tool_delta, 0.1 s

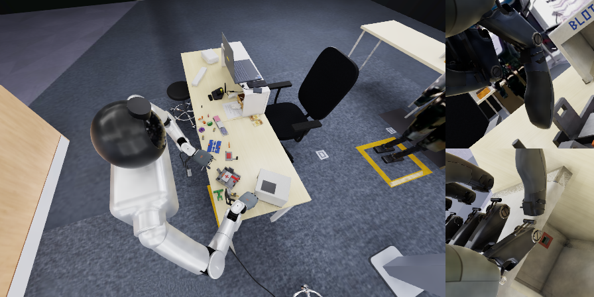R 134 1054 309, 18 98 -8, 60 -4 80, 27, tips 22 90 50, 6 144 131, -22 86 78, -43 102 82, -63 120 75. L -101 987 520, 40 91 13, -76 24 61, 28, tips 20 -59 62, 15 -135 136, -18 -101 59, -38 -117 63, -56 -130 67. Camera 1081, 0 83 56, 100 0 0

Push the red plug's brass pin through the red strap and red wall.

R501499501500500499497i500501500 L500500500500500500506t500500500i500501500
